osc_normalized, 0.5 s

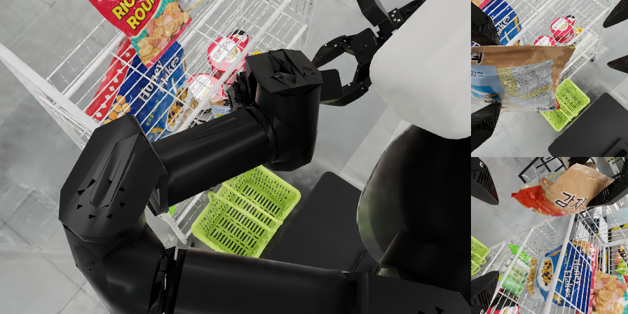R 276 -150 70, 49 67 -56, 65 -71 -27, 90. L 333 9 135, 24 -10 -97, -68 69 -24, 73. Camera 137 309 988, 18 -26 -95, -81 -58 0

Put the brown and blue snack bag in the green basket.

[-0.070, 0.019, -0.149, -0.010, 0.198, 0.136, -1.00, -0.005, -0.086, -0.372, -0.010, -0.013, -0.016, 0.26]
